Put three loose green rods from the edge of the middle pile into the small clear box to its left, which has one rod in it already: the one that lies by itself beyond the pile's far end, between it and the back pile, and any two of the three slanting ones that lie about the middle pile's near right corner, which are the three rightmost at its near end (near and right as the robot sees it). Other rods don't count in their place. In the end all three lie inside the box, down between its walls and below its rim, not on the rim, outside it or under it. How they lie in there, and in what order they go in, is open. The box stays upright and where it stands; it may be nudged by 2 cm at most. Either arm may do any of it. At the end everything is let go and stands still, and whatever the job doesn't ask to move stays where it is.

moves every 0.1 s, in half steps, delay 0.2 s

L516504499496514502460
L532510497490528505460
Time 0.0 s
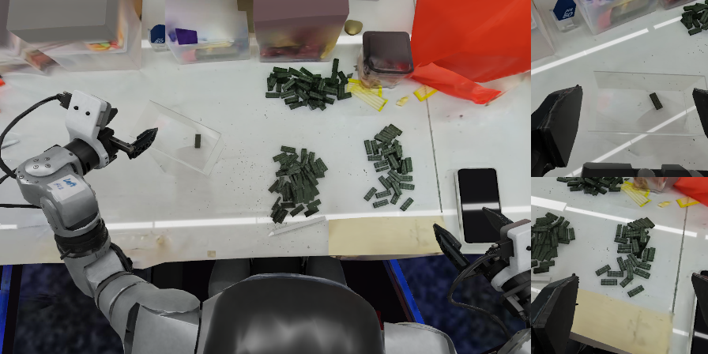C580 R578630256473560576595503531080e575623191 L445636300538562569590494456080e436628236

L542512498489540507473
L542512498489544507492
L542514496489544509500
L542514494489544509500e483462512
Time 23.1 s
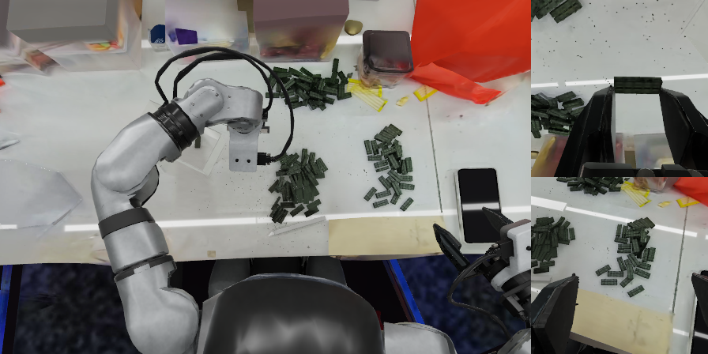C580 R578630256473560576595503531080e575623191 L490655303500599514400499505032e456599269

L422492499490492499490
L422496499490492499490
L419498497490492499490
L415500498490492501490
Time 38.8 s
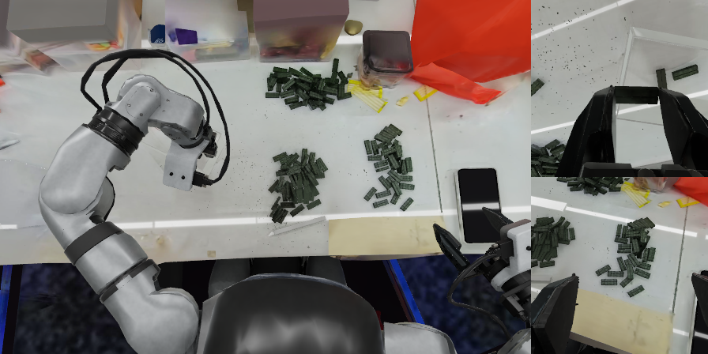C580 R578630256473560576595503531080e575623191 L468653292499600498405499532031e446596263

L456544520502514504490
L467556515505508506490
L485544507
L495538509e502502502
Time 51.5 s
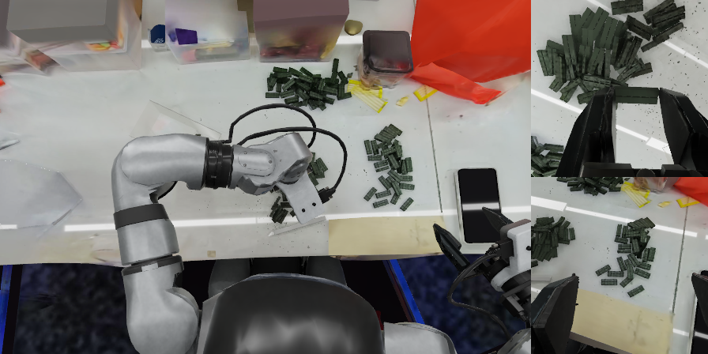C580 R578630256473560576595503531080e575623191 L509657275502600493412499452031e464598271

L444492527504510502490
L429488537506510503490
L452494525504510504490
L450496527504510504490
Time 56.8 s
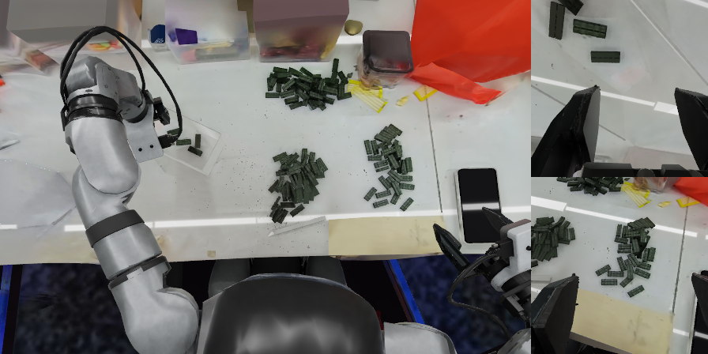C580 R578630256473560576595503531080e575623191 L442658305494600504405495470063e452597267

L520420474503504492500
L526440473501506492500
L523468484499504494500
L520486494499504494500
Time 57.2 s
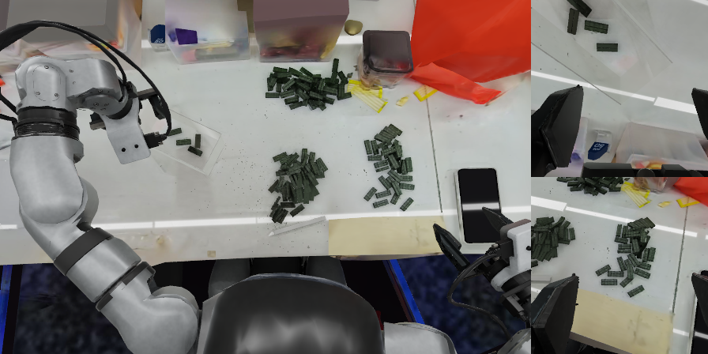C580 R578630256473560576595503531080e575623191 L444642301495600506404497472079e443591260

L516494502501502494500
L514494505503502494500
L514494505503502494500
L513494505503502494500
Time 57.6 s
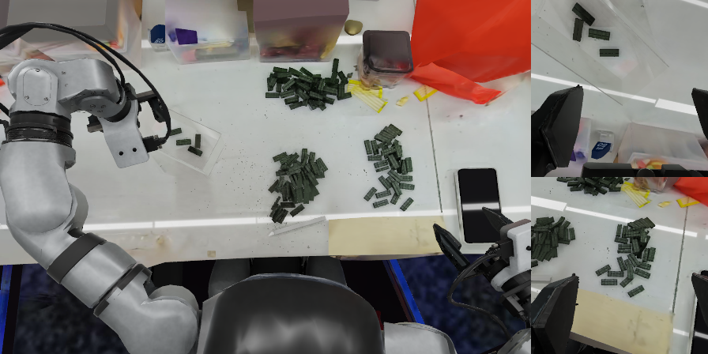C580 R578630256473560576595503531080e575623191 L445640299495600505404497473079e441589258

L511494505
L506496503
L504498502
hold
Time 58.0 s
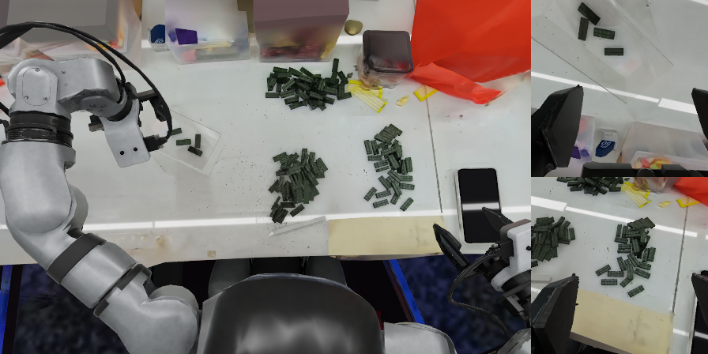C580 R578630256473560576595503531080e575623191 L446639300497600506404499473079e441589258

hold
hold
hold
hold
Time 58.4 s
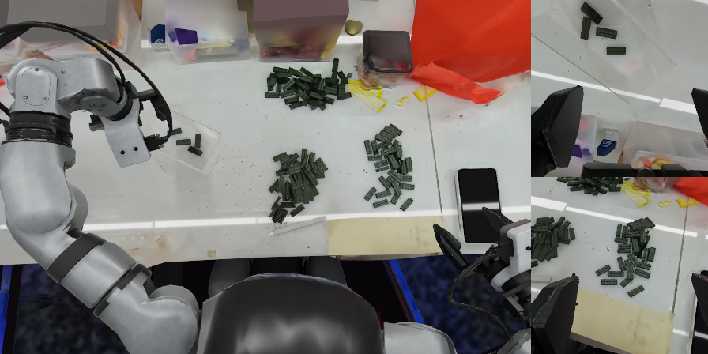C580 R578630256473560576595503531080e575623191 L446639300498600507404500473079e441589258

hold
hold
hold
hold
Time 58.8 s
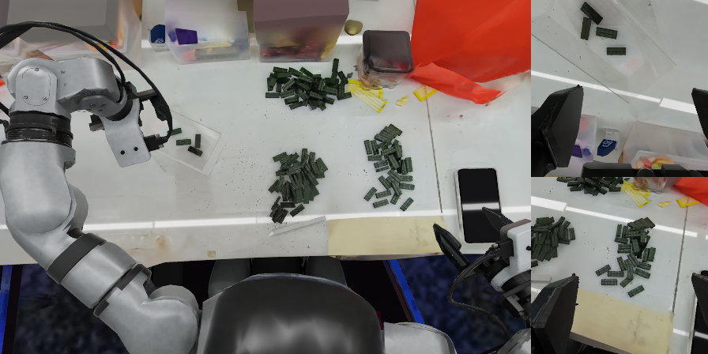C580 R578630256473560576595503531080e575623191 L446639300498600507404500473079e441589258

hold
hold
hold
hold
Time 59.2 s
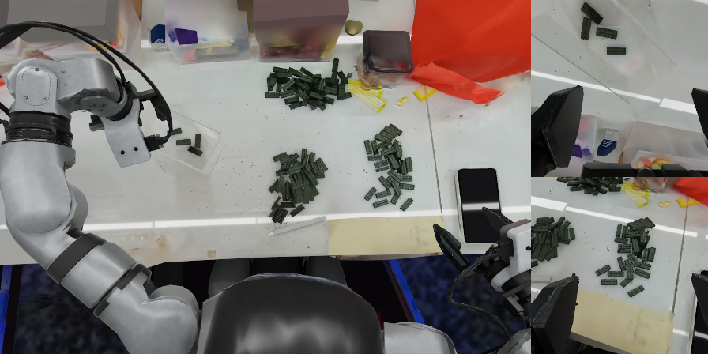C580 R578630256473560576595503531080e575623191 L446639300498600507404500473079e441589258

done
